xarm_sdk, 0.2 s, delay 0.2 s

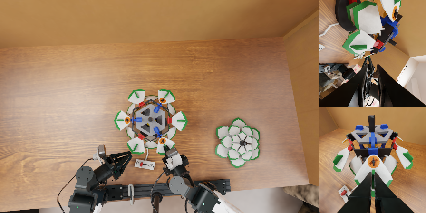R 206 -64 198, 79 39 -47, 43 -90 -3, 5. L 190 90 232, 50 -80 -34, 58 2 81, 19. Camera 271 -28 1115, 12 -2 -99, -4 -100 1
right.set_servo_cartesian([206.3, -64.5, 198.0, -175.9, -61.9, 21.6])
right.set_gripper_position(46)
left.set_servo_cartesian([190.4, 90.2, 232.4, 112.7, 28.1, 43.3])
left.set_gripper_position(167)

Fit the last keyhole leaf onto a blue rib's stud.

right.set_servo_cartesian([204.8, -64.8, 202.7, -175.4, -62.2, 21.0])
right.set_gripper_position(231)
left.set_servo_cartesian([190.4, 90.2, 232.6, 112.7, 28.0, 43.3])
left.set_gripper_position(170)
